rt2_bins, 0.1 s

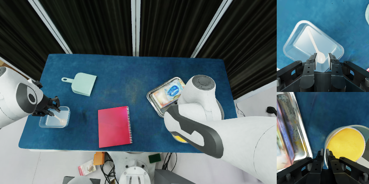R 378 -202 97, -11 -5 -99, -91 -40 12, 5. L 356 436 86, -10 -11 -99, 66 -75 2, 26. Camera 192 13 832, 38 0 -92, 8 -100 3

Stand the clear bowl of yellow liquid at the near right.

0 129 119 128 128 128 128 255 128 125 128 128 127 120 192
